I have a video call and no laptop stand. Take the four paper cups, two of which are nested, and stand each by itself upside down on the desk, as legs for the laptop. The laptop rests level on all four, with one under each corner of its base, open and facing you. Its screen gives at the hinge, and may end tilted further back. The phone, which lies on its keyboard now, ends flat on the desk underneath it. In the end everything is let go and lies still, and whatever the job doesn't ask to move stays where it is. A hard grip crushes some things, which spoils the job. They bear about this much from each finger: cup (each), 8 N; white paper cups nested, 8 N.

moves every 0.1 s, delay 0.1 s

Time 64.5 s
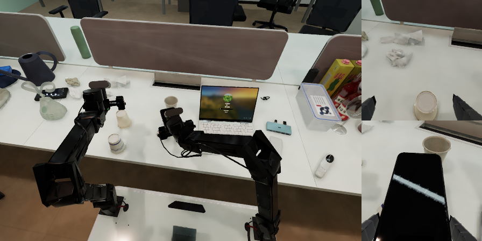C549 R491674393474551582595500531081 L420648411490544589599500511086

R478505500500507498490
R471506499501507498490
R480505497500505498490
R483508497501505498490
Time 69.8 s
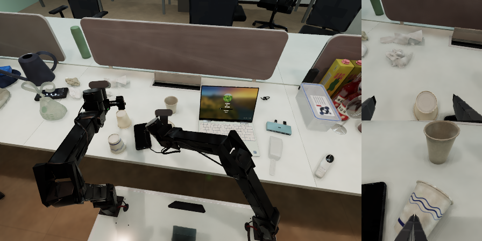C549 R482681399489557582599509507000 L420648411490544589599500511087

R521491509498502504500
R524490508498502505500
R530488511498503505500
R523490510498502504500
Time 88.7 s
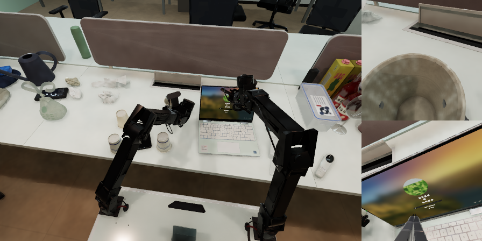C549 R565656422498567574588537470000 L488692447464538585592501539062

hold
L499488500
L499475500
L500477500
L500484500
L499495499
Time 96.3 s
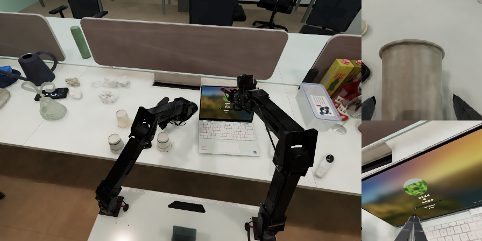C549 R565656422498567574588537470000 L476697428435559549561501579087

hold
hold
hold
L499500501500499500479
L498500501500498500479
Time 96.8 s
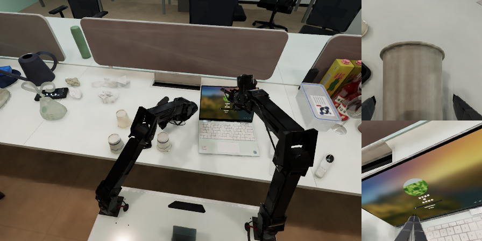C549 R565656422498567574588537470000 L475696428435558549561501579082

L498500501500499500480
L498504499499499501490
L499505499499500501495
L499504499
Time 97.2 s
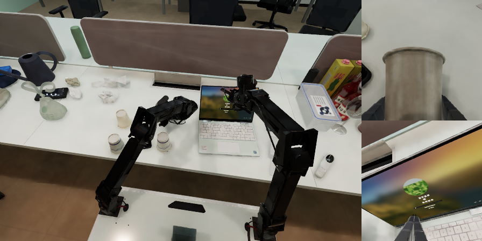C549 R565656422498567574588537470000 L475695429435558549560500580059

L500504499
L500504499
L500491499
L500479499
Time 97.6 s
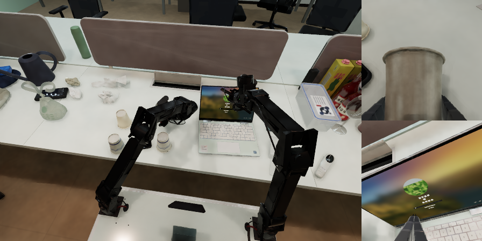C549 R565656422498567574588537470000 L475695429435558549560500580059

L500482499
L500491499
L500496499
L500496499
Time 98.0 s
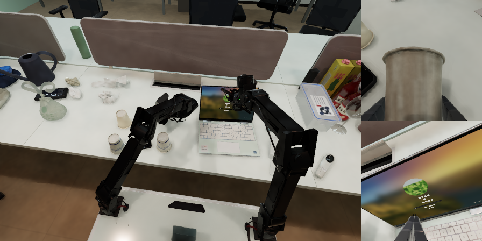C549 R565656422498567574588537470000 L475691429434558548560501580059

L500496499
L501496500
L500497500
hold
hold
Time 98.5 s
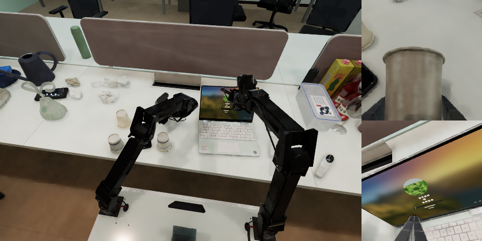C549 R565656422498567574588537470000 L475690429434558548560501580059

hold
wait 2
L501497499497498492500
L501493497494497485500
L500490496493496481500
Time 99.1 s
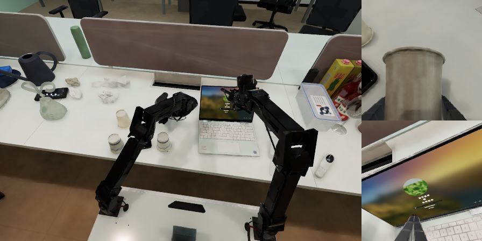C549 R565656422498567574588537470000 L475690428438563546559499581059

L501491495493496480500
L503494494492496480500
L503495494492496480500
L502494494492496480500
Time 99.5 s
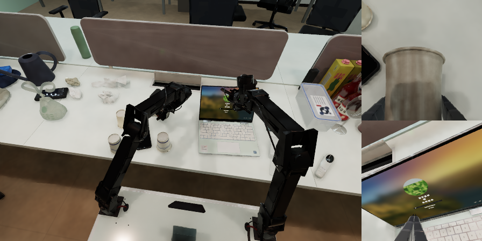C549 R565656422498567574588537470000 L475686427454581536553492585059

L503495495492497480500
L504496495492497480500
L505496495492497480500
L505497495492496479500
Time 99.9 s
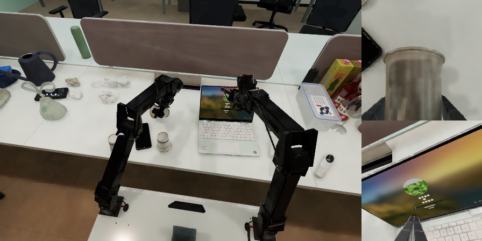C549 R565656422498567574588537470000 L476684425475593526545488589059

L505497495492496479500
L505498496492496480500
L506500496491497480500
L507500496491497479500
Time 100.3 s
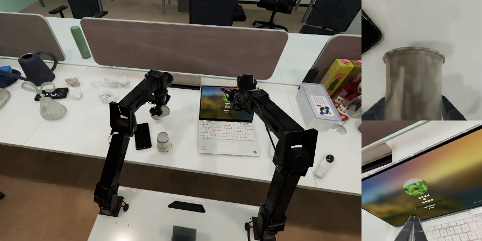C549 R565656422498567574588537470000 L476683424498599515536486592059

L507499496492496479500
L507500497492496479500
L508500499492497479500
L507501499492497479500
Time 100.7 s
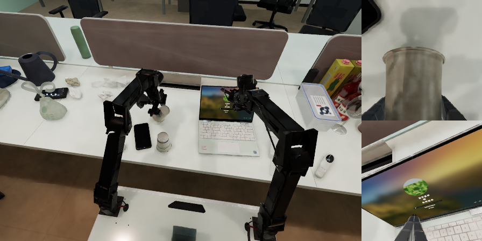C549 R565656422498567574588537470000 L477682423523597505527488596059

L508504499491496479500
L508505499491497479500
L508505500491497479500
L508508499490497479500
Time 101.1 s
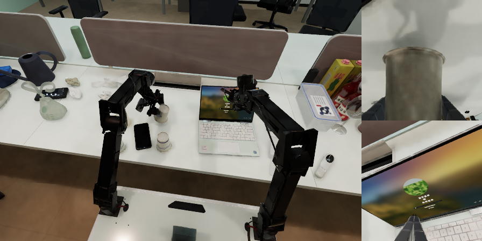C549 R565656422498567574588537470000 L479682423546589498519492598059

L508508499490497478500
L508511500492497482500
L507513501494498486500
L505516501497499491500
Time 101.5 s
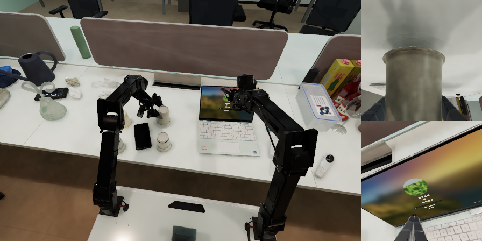C549 R565656422498567574588537470000 L479686423565576492513499599059

L505518500498500495500
L504512501
L504505501
L504502500499500498529
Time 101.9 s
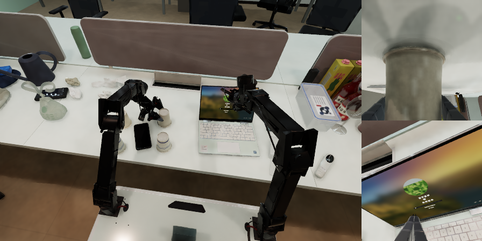C549 R565656422498567574588537470000 L480690423568573491513500599059

L503502499499500498529
L503502499499500498517
L503502499
L503501500
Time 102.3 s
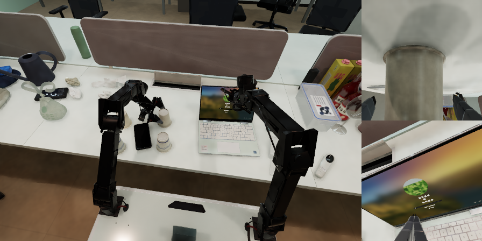C549 R565656422498567574588537470000 L480691423568573491513500599087

hold
hold
L492486501
L483472502
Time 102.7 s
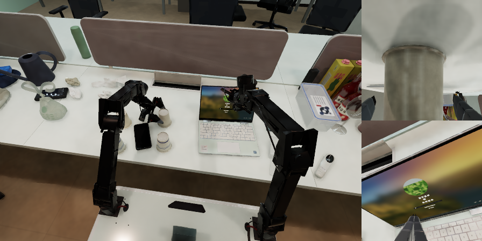C549 R565656422498567574588537470000 L481690423569572491513500599087

L476464501
L475465499
L485480496
L495494495
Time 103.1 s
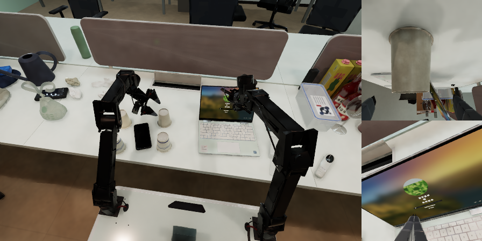C549 R565656422498567574588537470000 L473678425569572493511499599087

L501501496
L501501498
hold
hold
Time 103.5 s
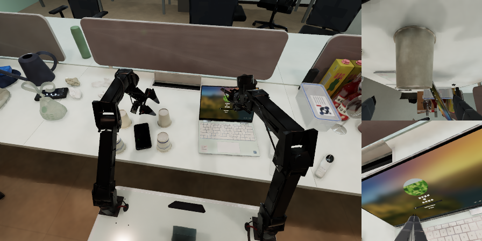C549 R565656422498567574588537470000 L472677424569572491512500599087

hold
hold
hold
hold
R499507509 L512494494506503501460
